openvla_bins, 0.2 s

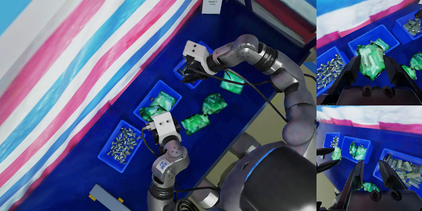R 87 -93 806, -65 26 71, 28 -79 55, 33. L 11 46 798, -23 -55 81, 95 -32 5, 50. Camera 890, 0 -14 -99

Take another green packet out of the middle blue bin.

128 128 128 128 128 128 103 133 143 125 131 135 142 25
